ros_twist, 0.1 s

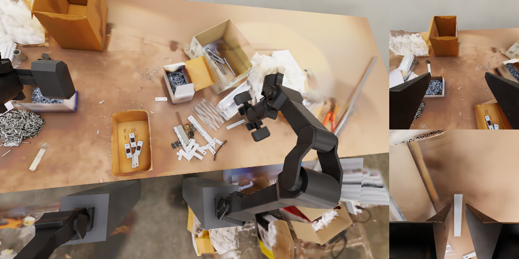R 322 -336 18, 2 0 -100, -92 -38 -2, 20. L 351 233 291, 77 0 -63, -1 -100 0, 86. Camera 141 -21 630, 23 -18 -96, -4 -98 17

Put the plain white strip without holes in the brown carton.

right_twist: {linear: {x: 0.001, y: 0.000, z: -0.018}, angular: {x: 0.00, y: 0.00, z: 0.00}}
right_gripper: {position: 0.020}
left_twist: {linear: {x: 0.000, y: 0.000, z: 0.000}, angular: {x: 0.00, y: 0.00, z: 0.00}}
left_gripper: {position: 0.086}
